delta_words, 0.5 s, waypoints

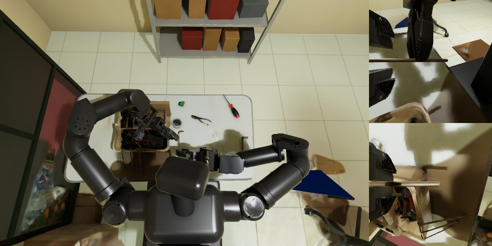R -16 1045 178, -63 73 27, -78 -59 -21, 9. L -51 1002 242, 61 68 -41, -64 73 26, 33. Camera 1223, 1 95 32, 100 -1 0

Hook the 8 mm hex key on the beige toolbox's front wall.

R left 1 up 2 tipaway 0 close 9 L right 5 down 7 near 4 tipaway 0 open 2
